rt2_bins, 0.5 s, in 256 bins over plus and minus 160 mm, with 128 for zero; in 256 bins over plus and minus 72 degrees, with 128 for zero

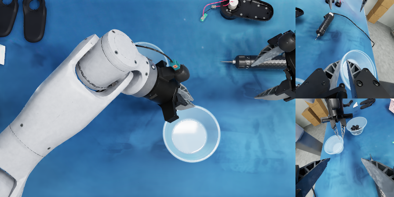R 359 -232 159, -18 66 -73, 94 -10 -32, 82. L 324 -91 96, -15 -65 -74, -94 -14 31, 15. Camera 160 -13 874, 22 2 -97, -3 -100 -3

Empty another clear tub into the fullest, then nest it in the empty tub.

0 128 128 128 128 128 128 0 150 205 182 128 128 128 1
